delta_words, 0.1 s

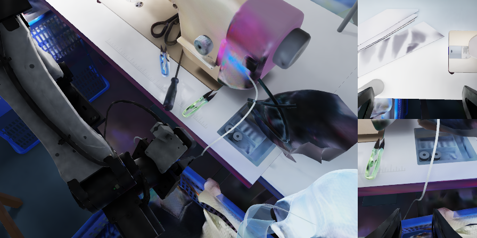R -5 521 181, 64 55 53, 64 0 -77, 35. L -356 262 786, 31 89 33, 73 0 -68, 98. Camera 559, -2 89 45, 100 2 0

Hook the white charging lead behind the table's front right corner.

R right 6 down 2 near 5 tipaway 3 tipright 3 close 1
